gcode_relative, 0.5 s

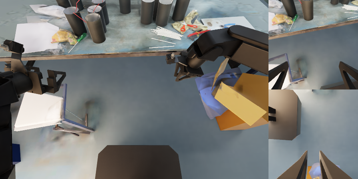R 513 -156 135, -3 30 -96, 100 7 -1, 22. L 471 318 221, 80 -16 -58, -20 -98 0, 99. Base. Camera 217 24 547, 50 1 -87, 0 -100 -1

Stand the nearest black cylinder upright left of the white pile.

T1 G91 G1 X0.0 Y0.0 Z0.0 A0.0 B0.0 C0.0 S21.9
T2 G91 G1 X0.0 Y0.0 Z0.0 A0.0 B0.0 C0.0 S99.1
M100 (base) 25.1 -1.9 0.0
